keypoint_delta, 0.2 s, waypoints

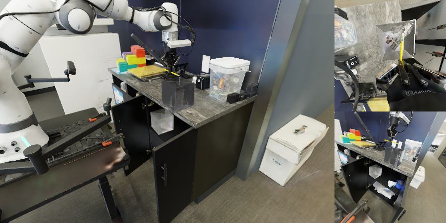R 15 284 1018, 0 100 -1, -85 0 -52, 7. Camera 497, -1 49 87, 100 2 0

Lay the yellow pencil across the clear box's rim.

R539526449494499500508499504
